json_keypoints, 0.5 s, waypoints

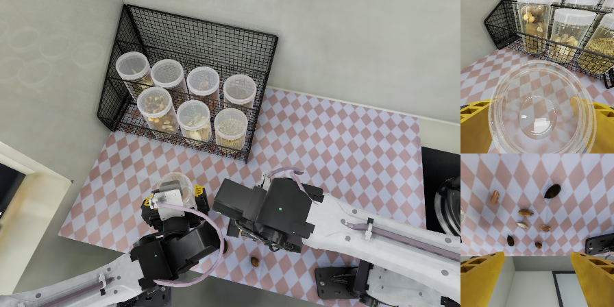R 114 -42 114, -1 -2 -100, -24 -97 2, 94. L 215 162 72, 89 14 -44, 17 -98 4, 94. Camera 56 40 694, 39 -2 -92, -3 -100 1
{"right": {"points": [115.9, -39.7, 233.6, 128.3, 13.5, 112.5, 100.4, -97.0, 114.8]}, "left": {"points": [108.5, 146.0, 125.5, 224.7, 106.2, 75.0, 205.0, 218.4, 70.0]}}

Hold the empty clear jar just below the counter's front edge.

{"right": {"points": [115.9, -39.9, 233.7, 128.2, 13.4, 112.6, 100.4, -97.1, 114.8]}, "left": {"points": [115.4, 149.6, 112.8, 226.4, 119.7, 54.9, 213.9, 212.0, 58.2]}}
